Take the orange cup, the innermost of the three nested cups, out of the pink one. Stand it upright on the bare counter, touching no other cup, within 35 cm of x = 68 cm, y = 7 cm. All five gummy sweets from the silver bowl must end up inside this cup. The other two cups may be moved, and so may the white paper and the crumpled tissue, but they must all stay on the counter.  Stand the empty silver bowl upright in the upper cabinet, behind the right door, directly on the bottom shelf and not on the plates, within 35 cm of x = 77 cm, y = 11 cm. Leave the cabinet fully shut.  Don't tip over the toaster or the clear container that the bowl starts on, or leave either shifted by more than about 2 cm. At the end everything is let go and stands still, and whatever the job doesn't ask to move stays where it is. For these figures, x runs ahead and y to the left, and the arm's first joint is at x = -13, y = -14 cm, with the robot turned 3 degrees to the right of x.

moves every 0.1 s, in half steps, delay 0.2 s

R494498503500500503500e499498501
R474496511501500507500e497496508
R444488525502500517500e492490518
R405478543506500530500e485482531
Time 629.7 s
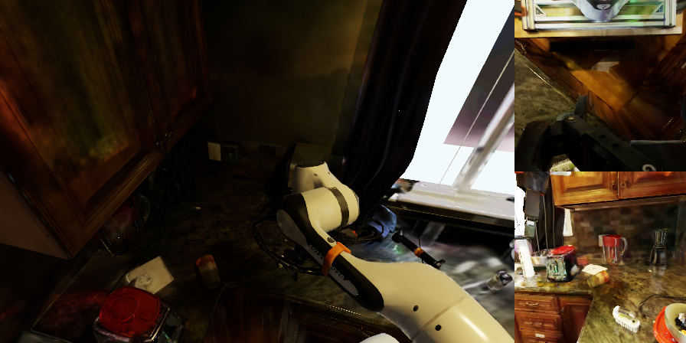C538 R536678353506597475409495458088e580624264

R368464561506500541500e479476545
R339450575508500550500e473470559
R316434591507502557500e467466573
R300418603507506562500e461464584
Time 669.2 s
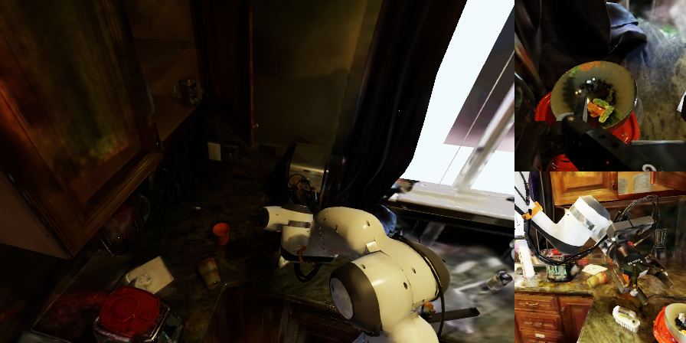C538 R569714435573554541543510410088e559616314

R501498501
hold
hold
hold
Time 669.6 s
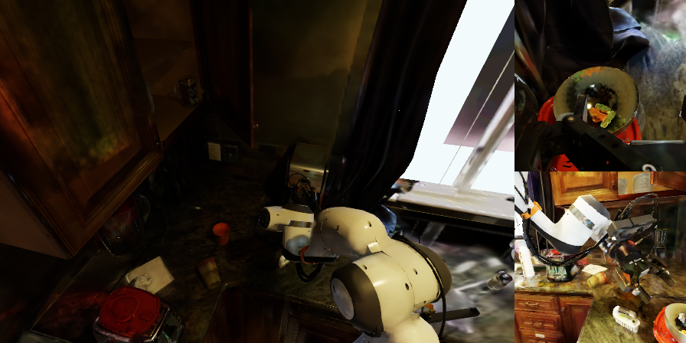C538 R570713436573553543544510411088e560616313

hold
hold
hold
R518510505501500501460
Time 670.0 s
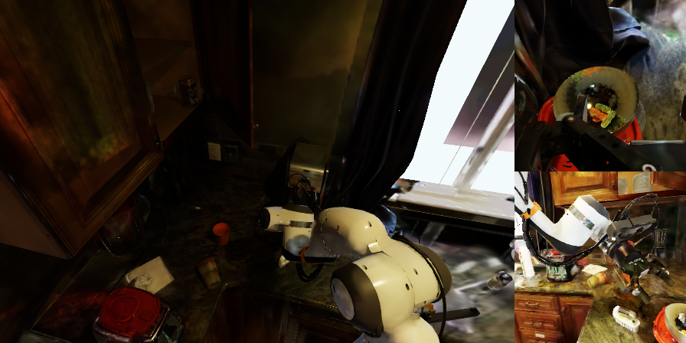C538 R570713436573553543544511411088e560616313

R537522507503500500460
R553532510503500500460
R563538512501500499461
R560542512501502499470
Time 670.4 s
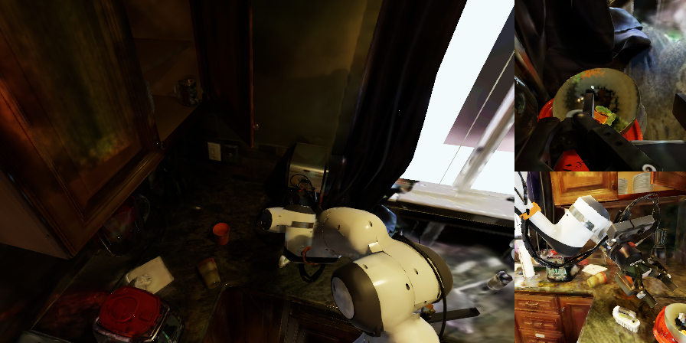C538 R572714436573552544544512411071e560616314

R552542514501502499479
R535534514501502499489
R522534515
R517532515
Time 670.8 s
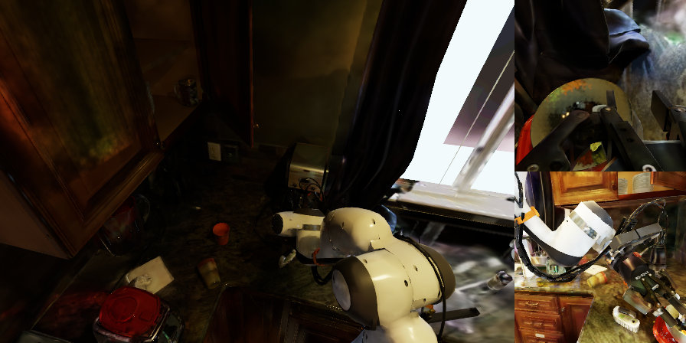C538 R581719437573552544544513411038e561616315

R514530515
R512524513
R512522513
R511520514
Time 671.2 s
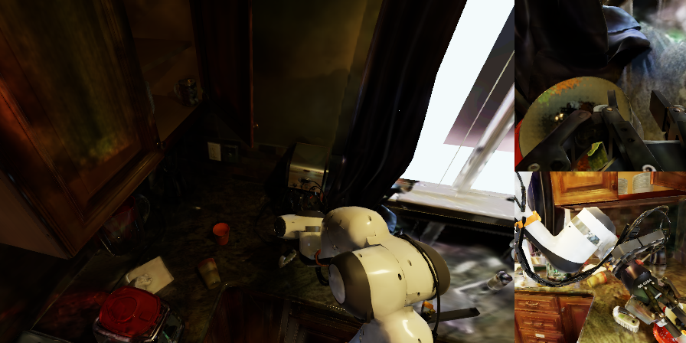C538 R583723438573552545544514411037e560616318

R512522516
R512524516
R511520517
R509516516
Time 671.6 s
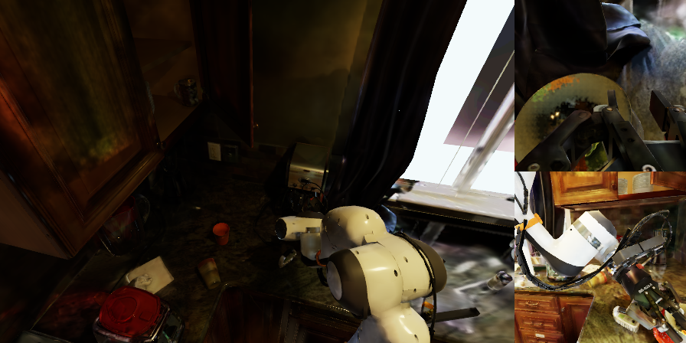C538 R584725438573552545544514411037e560617319

R507510516
R507506516
R505502517
R505502517
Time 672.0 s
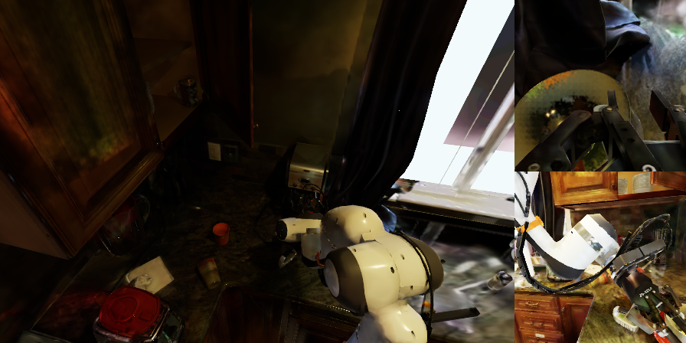C538 R585727438573552544544514411037e559617321

R505502517
R504502513
R501502507
hold
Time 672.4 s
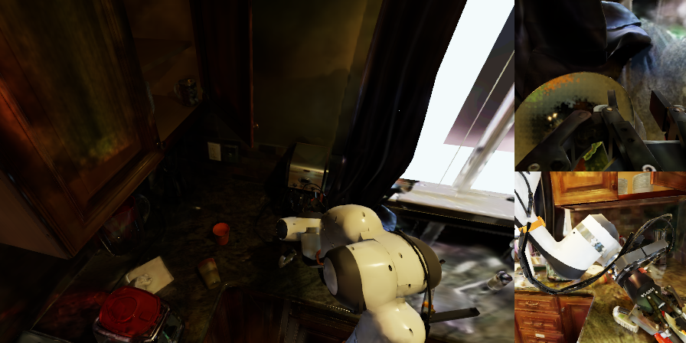C538 R585727439574551544544514411037e559618322

hold
hold
hold
hold
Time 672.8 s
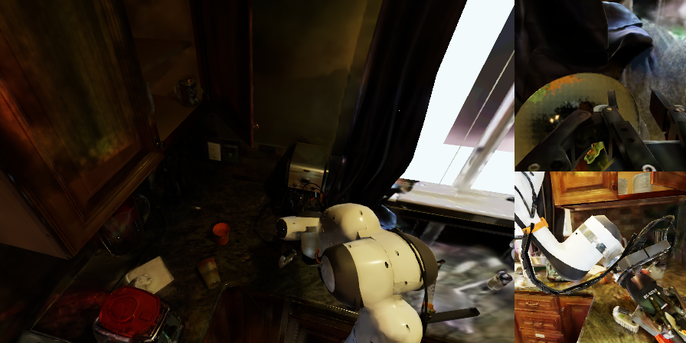C538 R585728440574551544544513411037e558618323

hold
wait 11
R500502497499500499463
R500502497499500499463
R500502497499500499466
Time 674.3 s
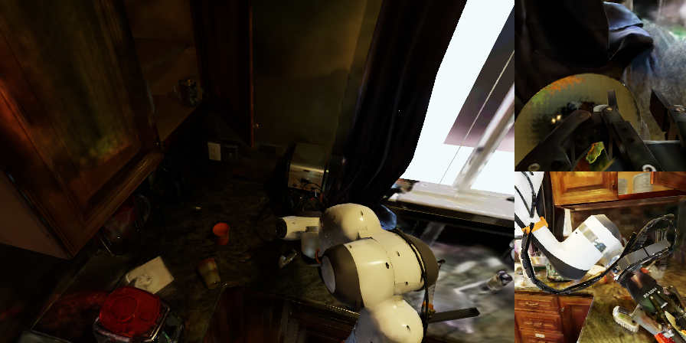C538 R585727440574551544544514411036e558618323

R501500499500500500475
R501500499500500500484
R501498499500500500492
R500498500500500500492
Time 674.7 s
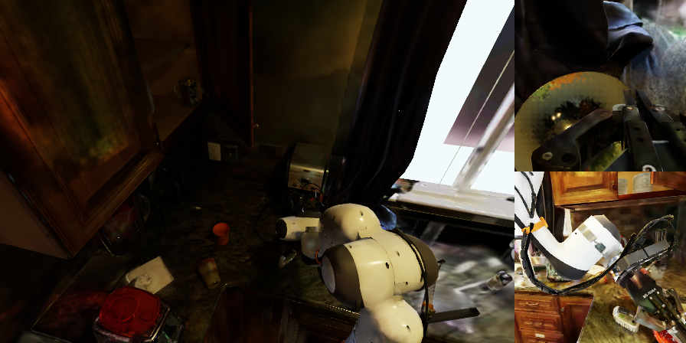C538 R585728440574551544544513411008e558618323

R500498500500500500492
hold
hold
hold
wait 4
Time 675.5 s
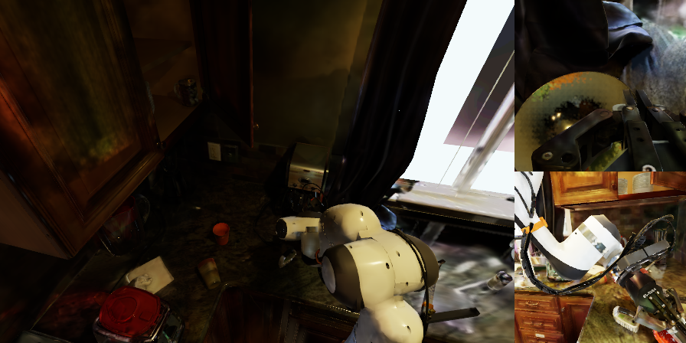C538 R585728440574551544544513411008e558618323

hold
R500472500
R500444500
R480420497
R459408492
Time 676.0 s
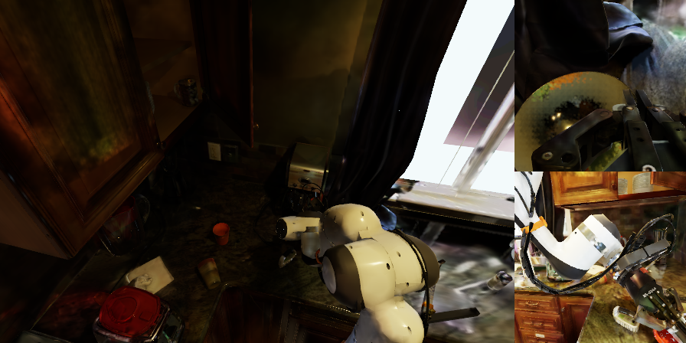C538 R585726440573551545544514411008e559618321

R432432490497502503492
R413460489496502504492
R403484490493504504492
R427498495494504503492
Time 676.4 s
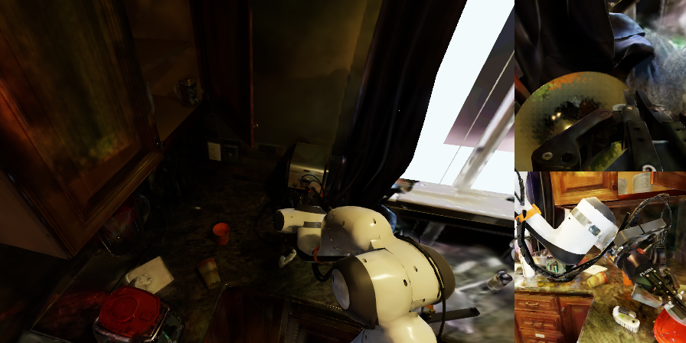C538 R579715439572552546545515412008e561616315

R426502498496504501492
R424504501496504501492
R411504502494506503492
R428506505496504501492
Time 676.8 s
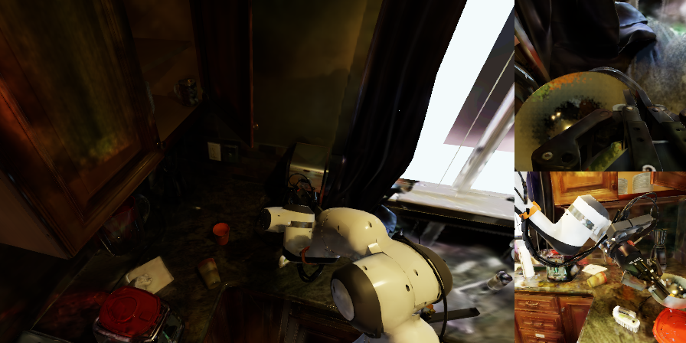C538 R567714437571554545545515412008e560616313

R422508508494504500492
R418510506493506501492
R406510506494506503492
R422508508493506501492
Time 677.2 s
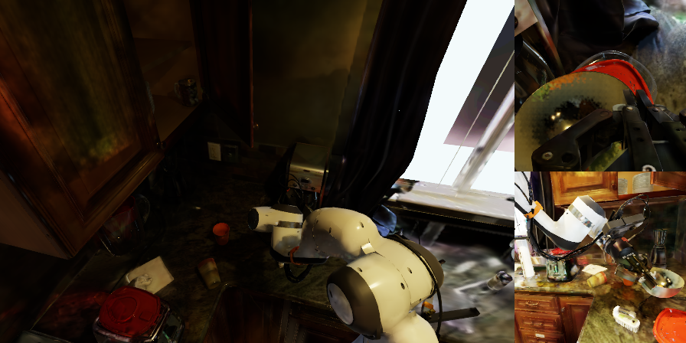C538 R556713435570556545545515412008e557616314

R419510508493504501492
R415510506493506501492
R405512504494506503492
R422512505496504501492
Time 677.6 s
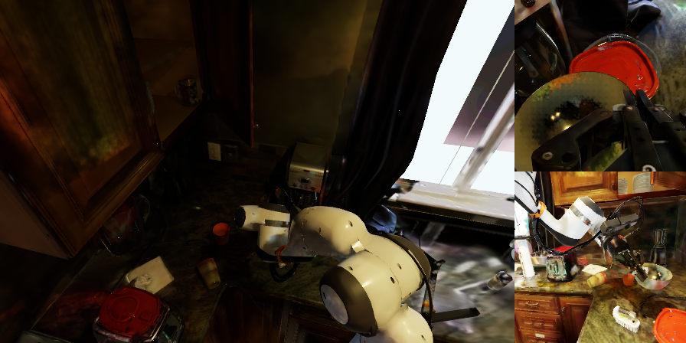C538 R544713435569558544544515411008e554617316

R416512505494504503492
R412514503494506503492
R402512501494506503492
R418512503494506503492
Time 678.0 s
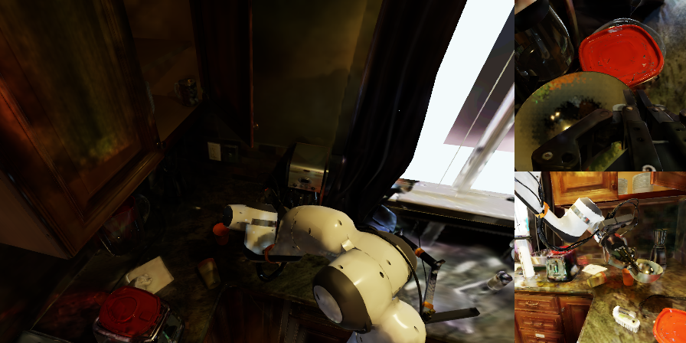C538 R533713434567560543544515411008e550618318

R415516503494506503492
R411518504493508504492
R401520503493508504492
R418518503494506503492
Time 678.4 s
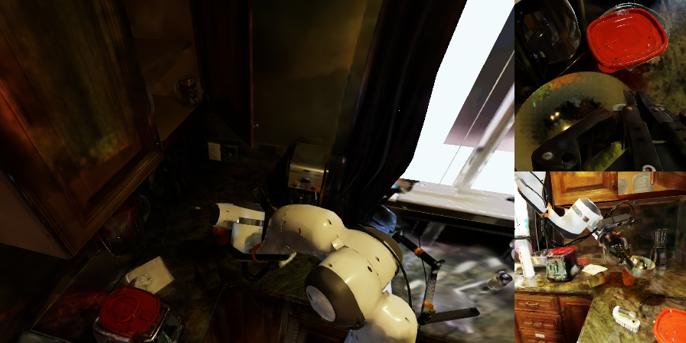C538 R522713433566562542543515411008e546619321

R412520503493506504492
R408524502493506504492
R397524501493508507492
R415522503493506504492
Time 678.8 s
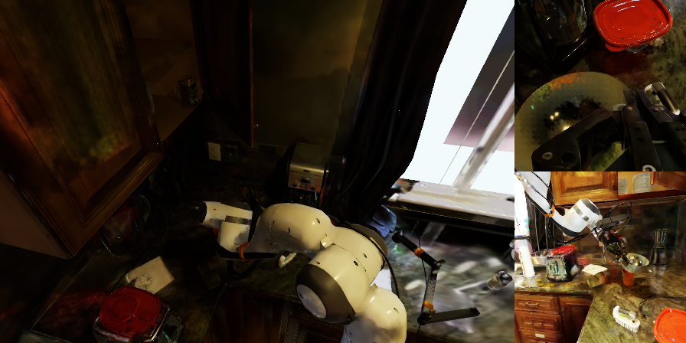C538 R510713432564564541543514411008e542621324

R411526502491508505492
R408530502491508508492
R397532501490508510492
R415530503490506507492
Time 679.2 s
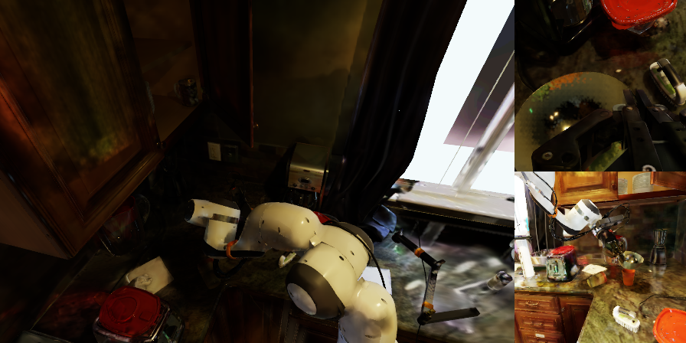C538 R499714432562568539541514410008e537624327

R412534503488506508492
R407538503488506511492
R397540501487508512492
R416536502488506508492
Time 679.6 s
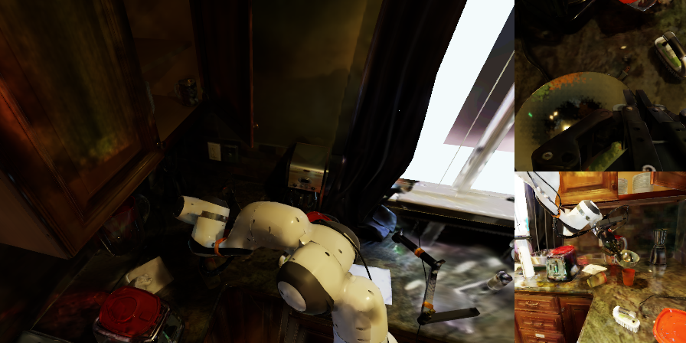C538 R487716431559572537540514409008e532627331

R412540503487506512492
R408546504485506514492
R402550504484506518492
R416546505485506514492
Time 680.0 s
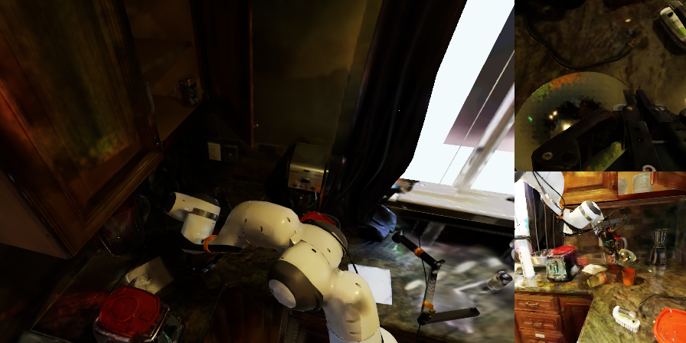C538 R476718431554577533537514408008e527631335

R423546506487504512492
R431544505487504510492
R436540502487504510492
R443538501488504508492
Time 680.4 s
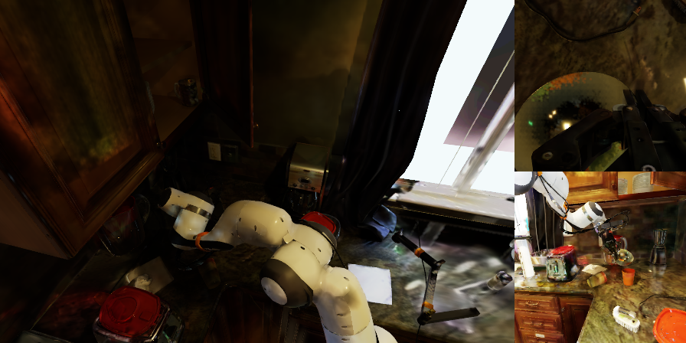C538 R466722432548583529535513407008e523636338

R450536500488504508492
R458534499489504505492
R462532497490502504492
R465532498490502504492
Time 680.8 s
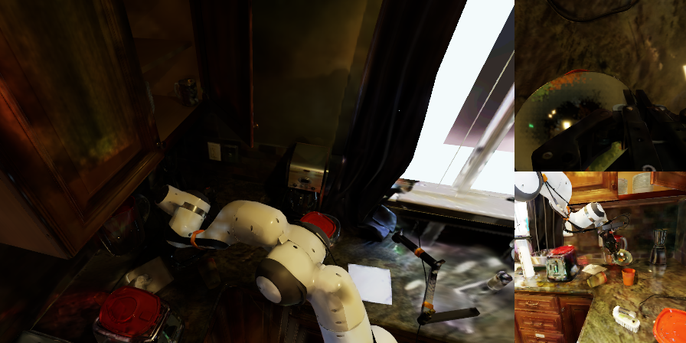C538 R459724432544586527534512407008e521639341

R466532496490502504492
R466532496490504504492
R473532498491502503492
R479530498492502500492
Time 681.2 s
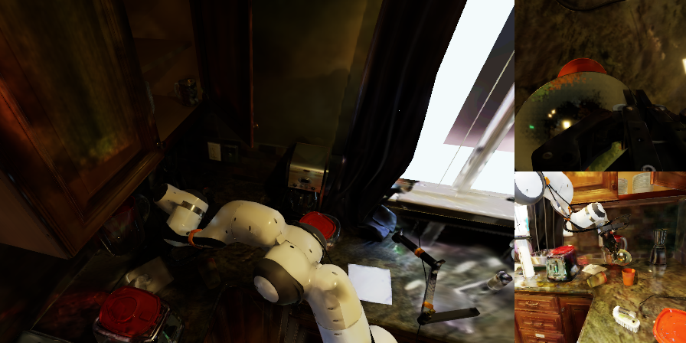C538 R456725433541587525533512406008e520641342

R483528497492502500492
R486526494492502500492
R486526494493502498492
R487526493493502498492
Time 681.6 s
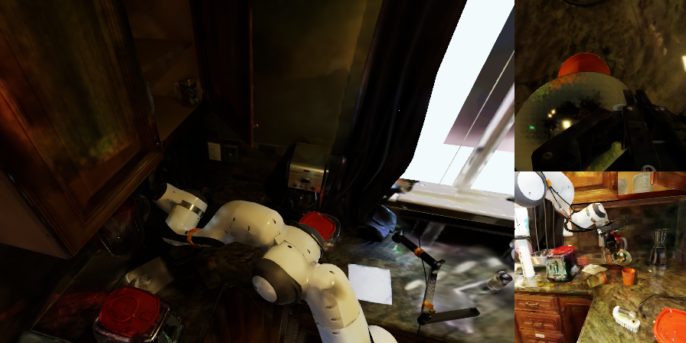C538 R454725433541588525533511406008e519643343

R487524495
R490516498
R494508500
hold
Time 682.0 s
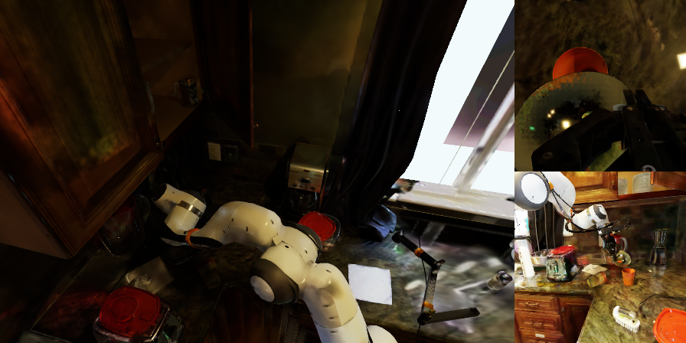C538 R453728432541588522532509406008e517644344

R500494500
R503494500
R504496499
R506498500
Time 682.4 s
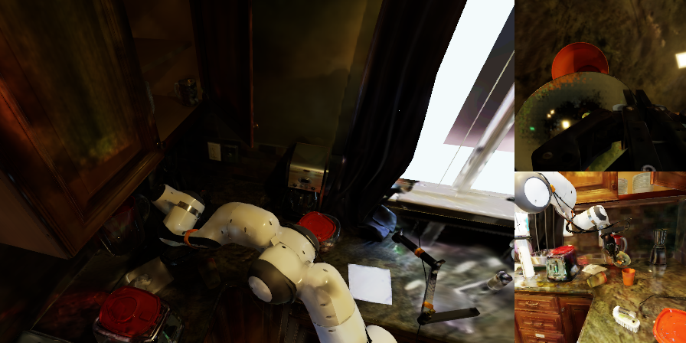C538 R452729432541589521532508406008e516646344

R504500499
R504500499
R503500497
R503500497
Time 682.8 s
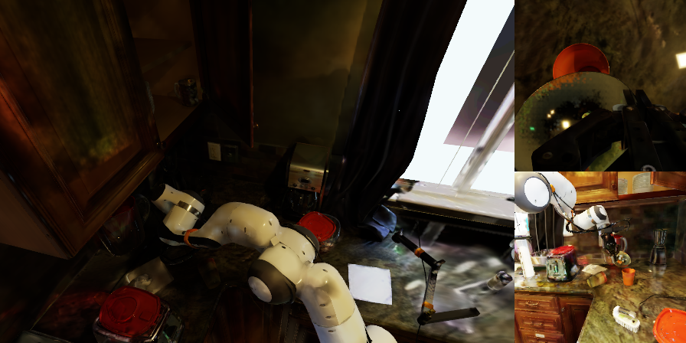C538 R452729433542588522532508406008e516646344

R503500497
R503500497
R503500497
R503500497
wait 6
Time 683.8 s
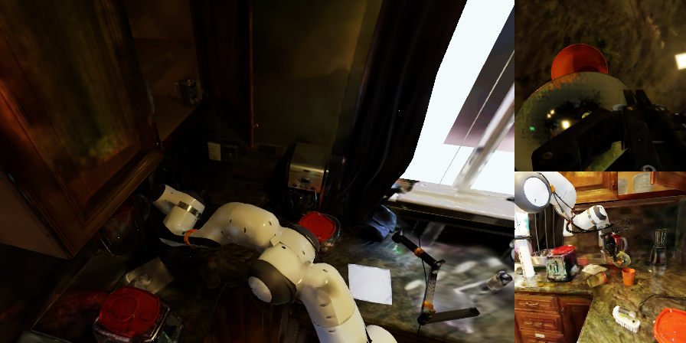C538 R453729432542588521532508406008e516646344

hold
hold
hold
R500506506492502515492
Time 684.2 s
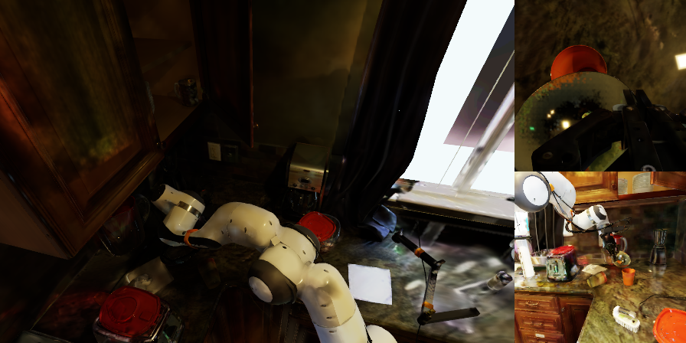C538 R453729432542588521532508406008e517645344

R500510508486504529492
R505512514482506539492
R512508516479508545492
R512504510477508546492
R508500503479506547492
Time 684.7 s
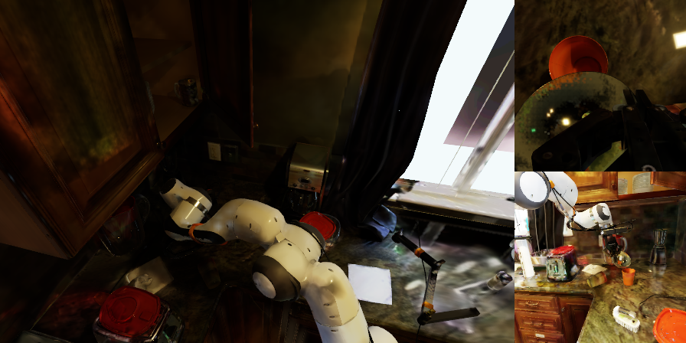C538 R453730433530594514528506404008e521643345

R504498499480506546492
R504498496480506546492
R504498496482506548492
R504500496482506548492
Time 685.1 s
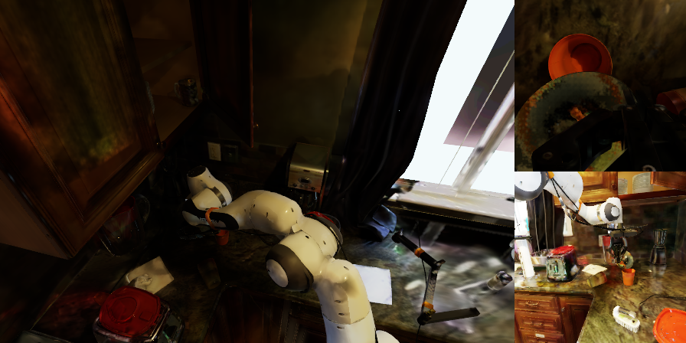C538 R454731436507600502522501402008e530639347

R506500497483506546492
R506500497485506545492
R504496499489504541492
R501494499490502537492
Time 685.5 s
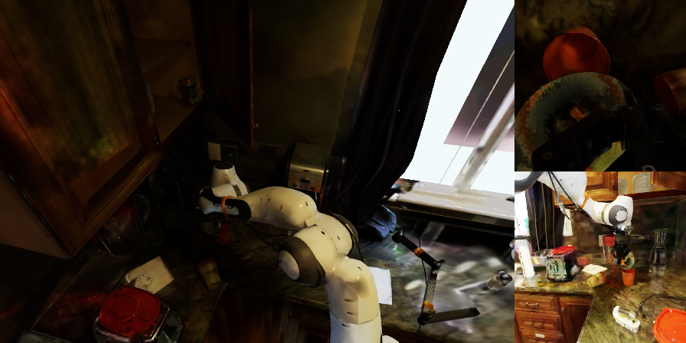C538 R456731436482598492517495402008e538636348

R500492497492502535492
R497490497492502535492
R499490499492502535492
R500490500492502535492
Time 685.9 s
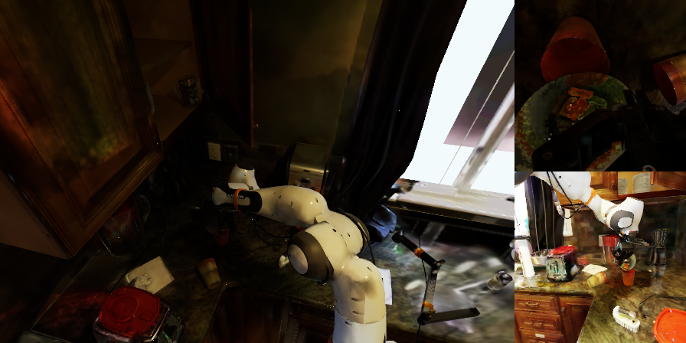C538 R458732437464592487514492401008e543634349

R500490500493502534492
R499488501495504535492
R499488501495504535492
R499488501495504535492
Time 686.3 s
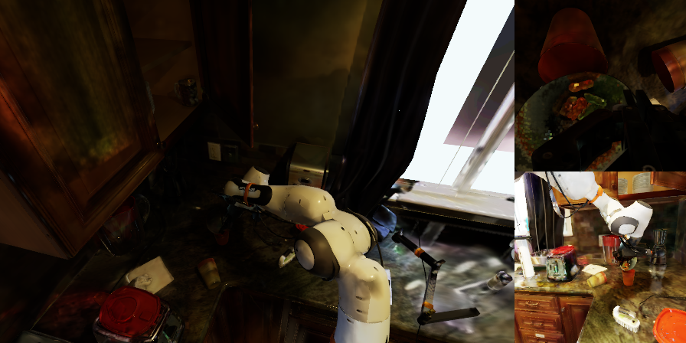C538 R459732437448584484512488401008e548634350

R499488501496502537492
R497490503496502537492
R496490504496502537492
R493492507495502538492
